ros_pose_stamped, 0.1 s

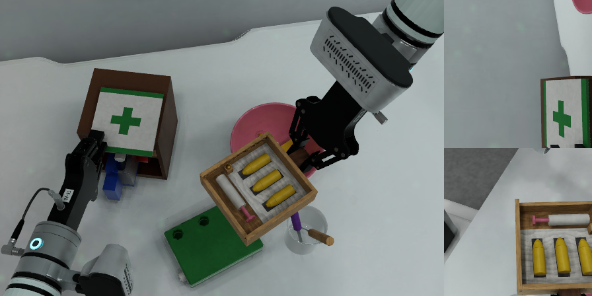R 347 -145 211, -20 45 -87, 91 41 0, 18. L 437 111 160, 91 -35 -21, -20 6 -98, 16. Camera 96 1 806, 42 -8 -90, -18 -98 0
right_pose: {position: {x: 0.3472, y: -0.1446, z: 0.2113}, orientation: {x: -0.526, y: -0.811, z: -0.139, w: 0.215}}
right_gripper: {position: 0.0179}
left_pose: {position: {x: 0.4371, y: 0.1105, z: 0.1604}, orientation: {x: -0.444, y: 0.637, z: -0.523, w: 0.351}}
left_gripper: {position: 0.0164}

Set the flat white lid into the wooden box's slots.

right_pose: {position: {x: 0.3473, y: -0.1445, z: 0.2112}, orientation: {x: -0.525, y: -0.812, z: -0.139, w: 0.215}}
right_gripper: {position: 0.0000}
left_pose: {position: {x: 0.4106, y: 0.0891, z: 0.1443}, orientation: {x: -0.392, y: 0.629, z: -0.570, w: 0.355}}
left_gripper: {position: 0.0153}
